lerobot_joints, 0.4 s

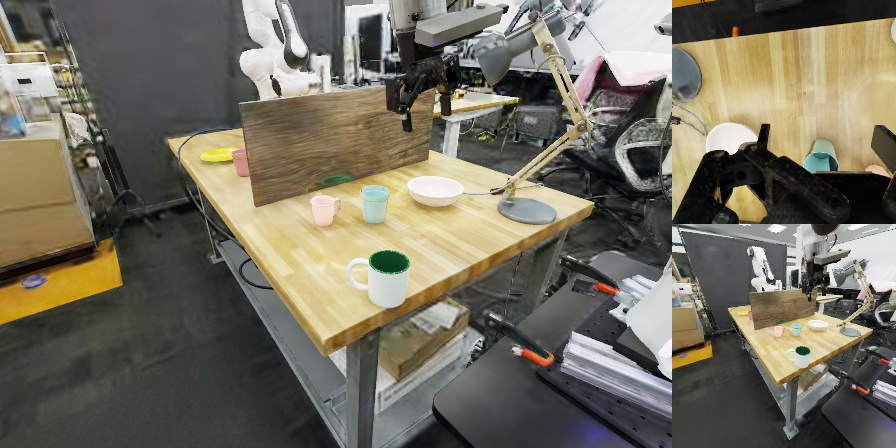R joints -4 -9 14 -136 -10 121 23, 451 41 285, -8 -20 -98, 15 97 -21, 87. Camera 15 567 439, 71 -50 -49, -59 -81 -2
{"j1.pos": -4.1, "j2.pos": -8.7, "j3.pos": 14.0, "j4.pos": -135.6, "j5.pos": -9.8, "j6.pos": 121.2, "j7.pos": 23.2, "grip.pos": 99}

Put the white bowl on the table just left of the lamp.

{"j1.pos": -6.4, "j2.pos": -1.4, "j3.pos": 12.2, "j4.pos": -135.2, "j5.pos": -15.7, "j6.pos": 129.4, "j7.pos": 21.1, "grip.pos": 99}
